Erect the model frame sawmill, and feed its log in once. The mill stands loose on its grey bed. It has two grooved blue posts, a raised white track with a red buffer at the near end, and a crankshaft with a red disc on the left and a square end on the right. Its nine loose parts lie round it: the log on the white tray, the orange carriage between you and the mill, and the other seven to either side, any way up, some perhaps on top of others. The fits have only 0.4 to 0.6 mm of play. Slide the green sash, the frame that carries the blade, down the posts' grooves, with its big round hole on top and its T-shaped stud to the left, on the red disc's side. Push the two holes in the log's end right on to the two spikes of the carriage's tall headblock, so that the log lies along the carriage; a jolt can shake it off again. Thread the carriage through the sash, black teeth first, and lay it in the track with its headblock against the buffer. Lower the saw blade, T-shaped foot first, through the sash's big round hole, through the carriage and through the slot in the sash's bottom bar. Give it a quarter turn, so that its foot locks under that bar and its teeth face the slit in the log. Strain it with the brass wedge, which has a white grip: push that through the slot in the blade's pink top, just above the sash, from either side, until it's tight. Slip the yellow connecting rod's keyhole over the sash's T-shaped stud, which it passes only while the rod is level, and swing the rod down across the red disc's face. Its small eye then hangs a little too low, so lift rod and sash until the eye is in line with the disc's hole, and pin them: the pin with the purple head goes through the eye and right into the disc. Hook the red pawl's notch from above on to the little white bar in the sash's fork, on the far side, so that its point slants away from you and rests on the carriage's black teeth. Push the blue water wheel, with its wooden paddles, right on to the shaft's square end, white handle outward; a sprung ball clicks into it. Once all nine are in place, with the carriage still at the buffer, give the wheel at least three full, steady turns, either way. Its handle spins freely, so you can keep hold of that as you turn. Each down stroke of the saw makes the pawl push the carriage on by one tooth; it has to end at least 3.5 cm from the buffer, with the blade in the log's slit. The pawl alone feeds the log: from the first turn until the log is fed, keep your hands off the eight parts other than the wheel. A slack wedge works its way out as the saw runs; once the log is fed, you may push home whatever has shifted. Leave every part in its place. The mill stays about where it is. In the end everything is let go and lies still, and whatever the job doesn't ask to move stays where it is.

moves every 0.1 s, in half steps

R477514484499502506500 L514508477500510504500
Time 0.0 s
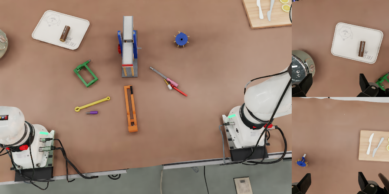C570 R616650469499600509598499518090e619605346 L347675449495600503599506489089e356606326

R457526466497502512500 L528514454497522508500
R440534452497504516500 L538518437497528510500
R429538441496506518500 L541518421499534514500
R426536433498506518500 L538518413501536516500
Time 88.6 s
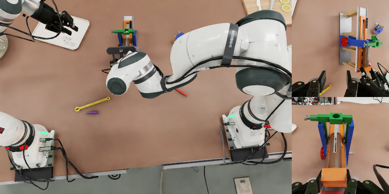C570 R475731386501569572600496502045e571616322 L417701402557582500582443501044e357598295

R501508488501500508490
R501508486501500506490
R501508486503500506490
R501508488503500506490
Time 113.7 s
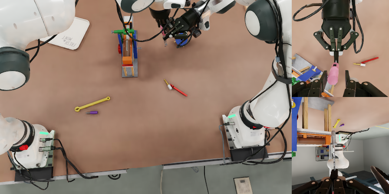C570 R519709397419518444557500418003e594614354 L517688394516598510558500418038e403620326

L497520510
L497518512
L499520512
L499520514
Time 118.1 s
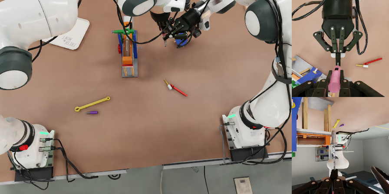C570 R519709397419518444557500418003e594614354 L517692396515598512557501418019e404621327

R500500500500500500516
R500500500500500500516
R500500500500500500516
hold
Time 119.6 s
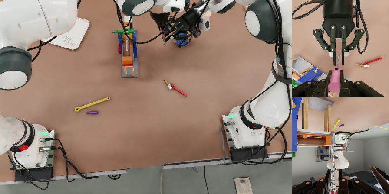C570 R519709397419518444557500418018e594614354 L516692396515598512557501418019e403621327

R545490532 L444456543495486506490
R548478522502494500500 L435438548493482505490
R549474508502488498500 L421430555493480509490
R542468500502486498500 L425426552493480505490
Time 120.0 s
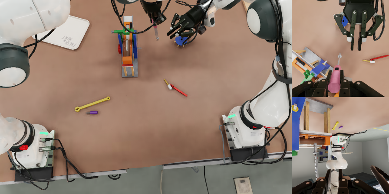C570 R526707400421520442559500419018e596613354 L506685403509599510563503422019e401620328

R526458478506478497500 L436426540492482503490
R517452461511472493500 L443430531492482503490
R510448451511470491500 L447434527490482503490
R507448444513470489500 L446436525490482501490
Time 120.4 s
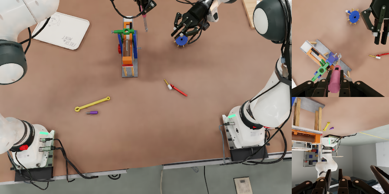C570 R529702394430526434569502427018e599610351 L495676409504600508568503427019e399619329

R507452440515470487500 L444438525490480501490
R511460445515470485500 L442440525490480501490
R515468449518472483500 L434450522490478501490
R516474453520474484500 L428460520488476501490
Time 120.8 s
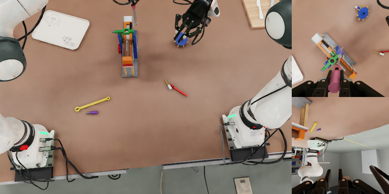C570 R532697386441534427579503438018e602607345 L485669412501600505573503432019e397619331

R516480457520476484500 L428468518488476501490
R520482454524472482500 L445490509490482499490
R527484448526470478500 L468510503492486499490
R533486451530468477500 L488526497494490497490
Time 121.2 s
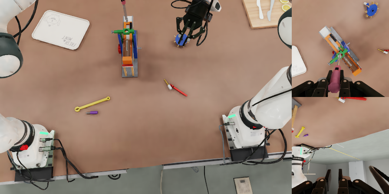C570 R536694379459549423589501454018e608603338 L475666416498600501578502438019e394618332

R534488453534468477500 L499540490496494498490
R536492461536468477500 L503542490498494496490
R537496465536470477500 L505542492498494496490
R537502473538472477500 L503526492498494496490
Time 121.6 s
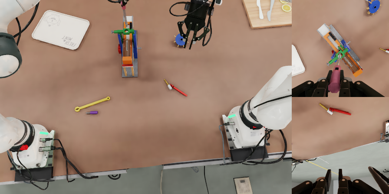C570 R543693374480567428595497470018e614601331 L475673415497600500578502438019e394618332

R536506481538472477500 L501512494499494494490
R533508489538472479500 L502500496501494494490
R531508495540472479500 L502496498501494494490
R526508502540474479500 L504496496501494494490
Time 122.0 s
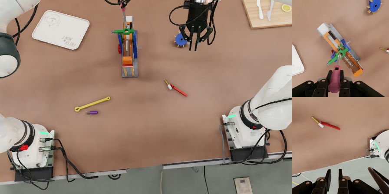C570 R548694373499581441598490485018e619600326 L474674415497600499578502438019e393617331

R524506506542474480500 L504496498501494494490
R519506512542474480500 L504498498501494494490
R517504518544474480500
R512504523544474482500
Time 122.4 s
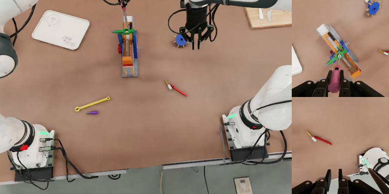C570 R552695376515591461598482496018e622599322 L475674415500600500580500440019e392616331

R508504527544474482500
R501502528544474484500
R497500530544474484500
R491498531544474484500
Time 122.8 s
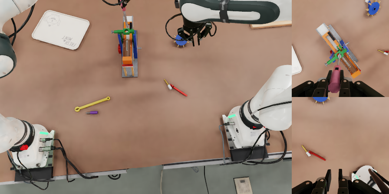C570 R552695381528595484596473505018e623599320 L475674414500600500580500440019e392616330

R485496533543472486500
R477496532543472486500
R473494534543470486500
R465494531543470486500
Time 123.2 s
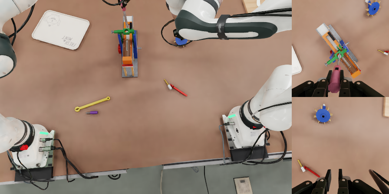C570 R549694387535593510592464513018e622599318 L475674414500600500580500440019e392616330

R459494528541468486500
R452496526541468488500
R446498525539468487500
R436502520539466487500
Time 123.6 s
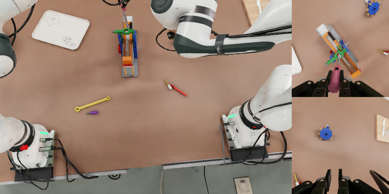C570 R543692391537587533588456519018e621599317 L475674414500600500580500440019e392616330

R430506518537466485500
R421510513537464485500
R417514509535464485500
R410520500533462487500
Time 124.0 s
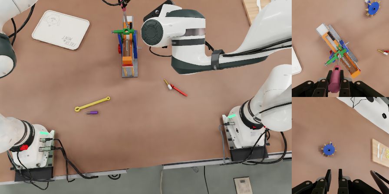C570 R532691393532574559579445527018e617599316 L475674414500600500580500440019e392616330

R408524496531462487500
R405528485531460487500
R403532479529458487500
R404540471527458486500
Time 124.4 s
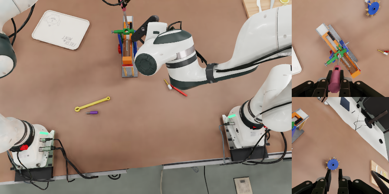C570 R520692391523563574570437532018e611599317 L475674414500600500580500440019e392616330

R405544467525460486500
R428540474519470490500
R432544470517472489500
R434544470515472491500
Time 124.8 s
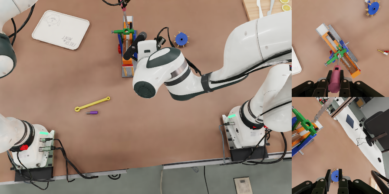C570 R509697386511553584560429537018e604601317 L475674414500600500580500440019e392616330

R437544468513472491500
R445544467511476493500
R456542472509480493500
R464538477507484495500
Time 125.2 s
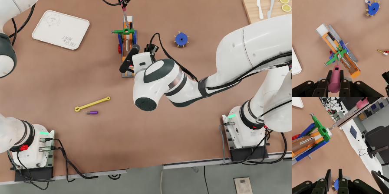C570 R501701381502547588552424540018e599602318 L475674415500600500580500440019e392616330

R472534481507486495500
R475528484504488496500
R479526486504490496500
R481526486502492498500
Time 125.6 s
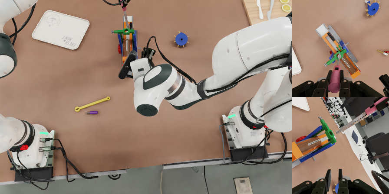C570 R497704379497545589547422541018e596603318 L475674415500600500580500440019e392616331

R481526488502492498500
R481526488502492498500
R485524491502494498500
R489522493
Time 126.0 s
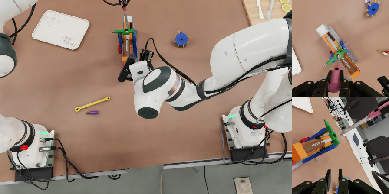C570 R495705377494544589544421542018e595603318 L475674415500600500580499440019e392616331

R492518495
R492516497
R494514497
R494514497
R494514499
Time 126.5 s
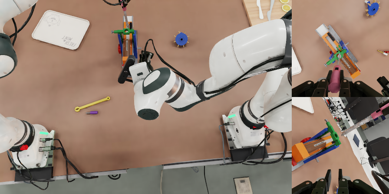C570 R495706377493544590544421542018e594603318 L475674415500600500580499440019e392616331

R496512500
R498506504
R498500504
R497496506
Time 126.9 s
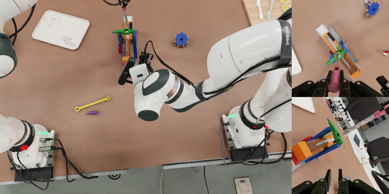C570 R495708376493544590544421542018e593604318 L475674415500600500580499440019e392616331

R498494504
R498494504
R498496502
R498496502
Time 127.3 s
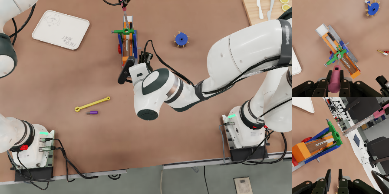C570 R494708377493544590544421542018e593604318 L475674415500600500580499440019e392616331

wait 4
L498502500
L498506500500500502490
L496508500
L496512500
L496514500500500504490
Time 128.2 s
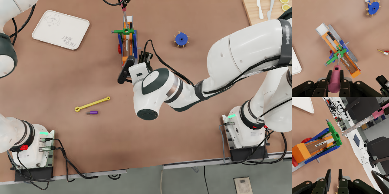C570 R494707377493544590545421542018e593604318 L475674414500600499580500440019e392616331

L496516500
L496516500
L496516500
L496516500500500504490
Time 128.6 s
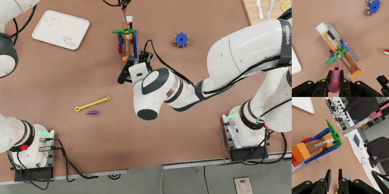C570 R494707377493544590544421542018e593604318 L475675414499600498580500440019e392616331

L494516499
L494514499
L496510502
L496508502
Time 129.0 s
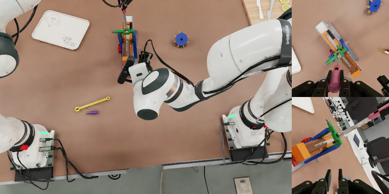C570 R494707377493544590544421542018e593604318 L475676414499600498580500440019e392617331

L496506502
L496506500
L496504500
L498504500
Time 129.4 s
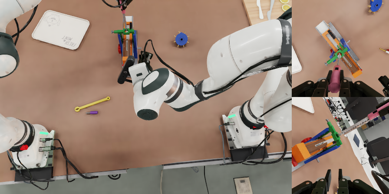C570 R494707377493544590544421542018e593604318 L474677414498600498580501440019e393617331

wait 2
L502500498
L502502500
hold
L502504500
hold
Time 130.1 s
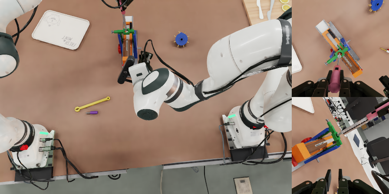C570 R494707377493544590544421542018e593604318 L474678414497600498580501440019e393617331

L502504500
L502504502
hold
L502502502
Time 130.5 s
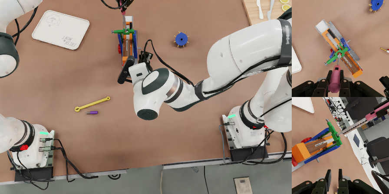C570 R494707377493544590544421542018e593604318 L474679414497600497580501440019e393617331

L500502502
L500504502
L500506502
L500508502
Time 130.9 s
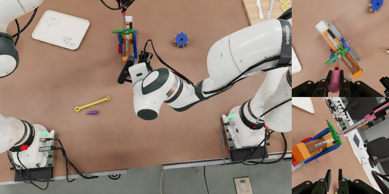C570 R494707377493544590544421542018e593604318 L474680414497600498580501440018e393617331

L500510502
L500510500
L500510500
L498510500
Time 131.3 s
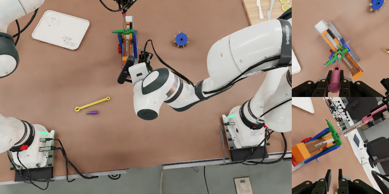C570 R494707377493544590544421542018e593604318 L474682414497600498580501440018e393617331

L498510502
L498504502
hold
L498496502
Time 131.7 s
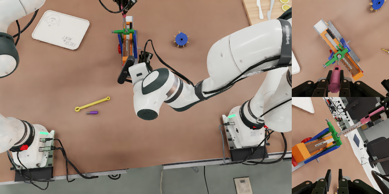C570 R494707377493544590544421542018e593604318 L474683414497600498580501440018e392617331

L498496502
L498496502
L496496500
L496496500
L496498500
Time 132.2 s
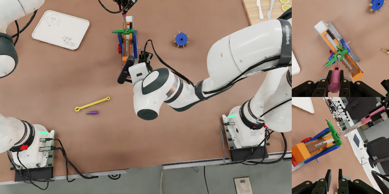C570 R494707377493544590544421542018e593604318 L474683414497600498580501440018e392616331

L496500502
hold
hold
hold
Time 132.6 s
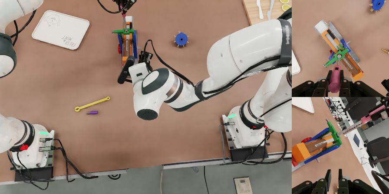C570 R494707377493544590544421542018e593604318 L474683414497600498580501440018e392616331

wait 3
L502502500
L502504500
L502508500
L502510498
L500512498
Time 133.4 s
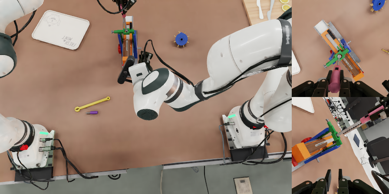C570 R494707377493544590544421542018e593604318 L474684414497600498580501440018e392616331

L500514498
L498516498
L498518496
L498514496
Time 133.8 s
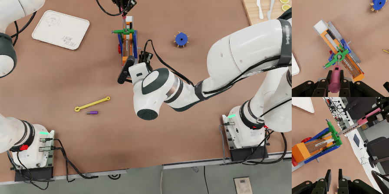C570 R494707377493544590544421542018e593604318 L474686414497600498580501440018e392616331

L498514496
L498514498
L498512498
L496514498
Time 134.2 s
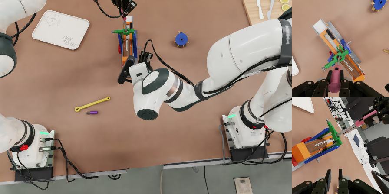C570 R494707377493544590544421542018e593604318 L474688414497600498580501440018e392616331

L496516498
L496514496
L498514496
L498514496
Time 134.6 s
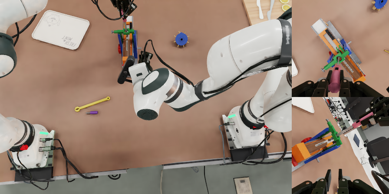C570 R494707377493544590544421542018e593604318 L474691414497600498580501440018e392616331

L498514498
L498514498
L498516498
L498512498
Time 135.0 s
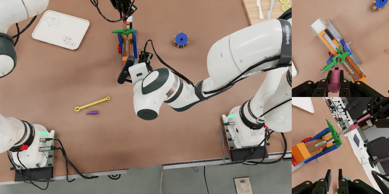C570 R494707377493544590544421542018e593604318 L474693414497600498580501440018e392616331

L498512498
L498512500
L498512500
L498514500
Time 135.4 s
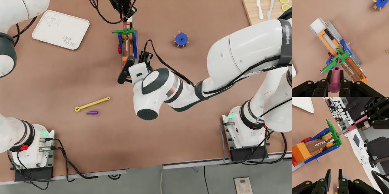C570 R494707377493544590544421542018e593604318 L474695414497600498580501440018e392616331

L500514500
L500516500
L500510500
L500506502
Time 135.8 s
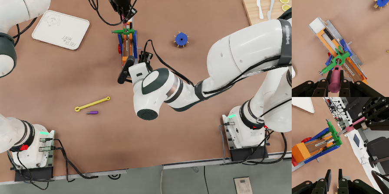C570 R494707377493544590544421542018e593604318 L474697414497600498580501440018e392616331

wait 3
L502504502
L502506500
L502510500
L502512500
L502512500
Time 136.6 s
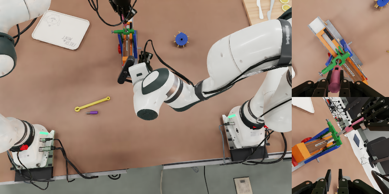C570 R494707377493544590544421542018e593604318 L474698414498600498580501440018e391616331

L502512500
L502512502
L502512502
L502514502
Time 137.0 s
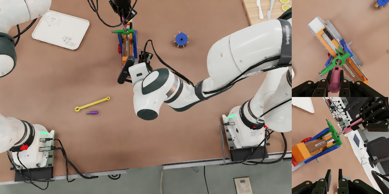C570 R494707377493544590544421542018e593604318 L474699414498600498580501440018e391616331

L502514502
L502514502
L502514502
L502510502
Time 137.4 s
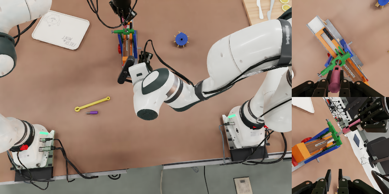C570 R494707377493544590544421542018e593604318 L474701414498600498580501440018e391616331

L504508502
L504506502
L504506502
L504504502
L504504502
L504504502
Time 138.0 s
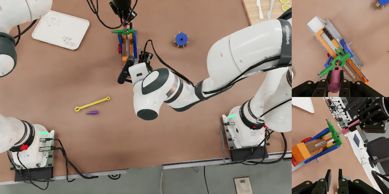C570 R494707377493544590544421542018e593604318 L474702414498600498580501440018e392616331

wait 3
L502496502
L502496502
L502496502
L502496502
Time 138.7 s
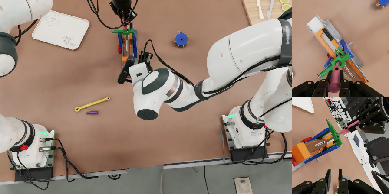C570 R494707377493544590544421542018e593604318 L474702414498600498580501440018e392616331

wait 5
L496500498
L496500498
hold
L496502498
L496506498
L498508498
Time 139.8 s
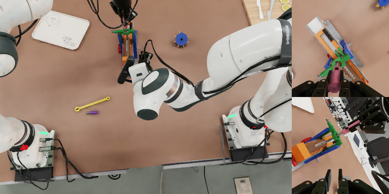C570 R494707377493544590544421542018e593604318 L474702414498600499580501440018e392616331

L498510498
L498512498
L498512498
L498512498
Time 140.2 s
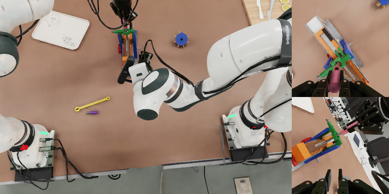C570 R494707377493544590544421542018e593604318 L474703414497600498580501440018e392617332

L498512498
L500512500
L500512500
L500512500
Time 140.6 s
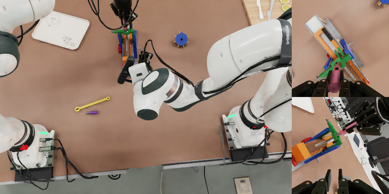C570 R494707377493544590544421542018e593604318 L474704414497600498580501440018e392617332

L500512500
L500514498
L498514498
L498512498
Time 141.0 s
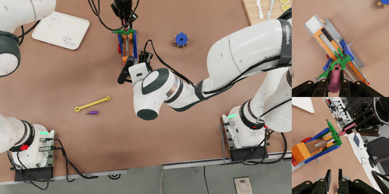C570 R494707377493544590544421542018e593604318 L474706414497600497580501440018e393618332

L498508498
L496506496
L496504496
L496504496
L496504496
